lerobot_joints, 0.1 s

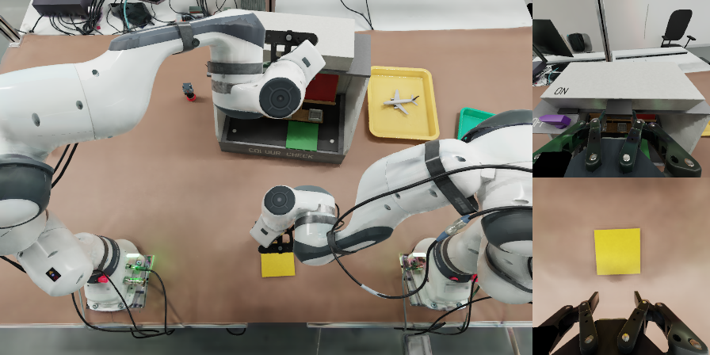R joints 66 18 12 -132 -9 150 -97, 91 -9 56, 0 0 -100, -5 100 0, 70. L joints -43 12 -18 -103 61 132 -89, 472 -40 391, 76 -9 -65, -12 -99 0, 50. Camera -88 16 1042, 35 1 -94, 0 -100 -1
{"right_j1.pos": 66.3, "right_j2.pos": 18.5, "right_j3.pos": 12.3, "right_j4.pos": -132.1, "right_j5.pos": -8.6, "right_j6.pos": 150.2, "right_j7.pos": -97.0, "right_grip.pos": 83, "left_j1.pos": -43.4, "left_j2.pos": 11.5, "left_j3.pos": -18.2, "left_j4.pos": -102.8, "left_j5.pos": 61.0, "left_j6.pos": 132.3, "left_j7.pos": -89.2, "left_grip.pos": 59}

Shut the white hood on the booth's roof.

{"right_j1.pos": 66.3, "right_j2.pos": 18.5, "right_j3.pos": 12.3, "right_j4.pos": -132.1, "right_j5.pos": -8.6, "right_j6.pos": 150.2, "right_j7.pos": -97.0, "right_grip.pos": 83, "left_j1.pos": -43.3, "left_j2.pos": 11.8, "left_j3.pos": -18.2, "left_j4.pos": -102.1, "left_j5.pos": 60.9, "left_j6.pos": 132.3, "left_j7.pos": -88.6, "left_grip.pos": 78}
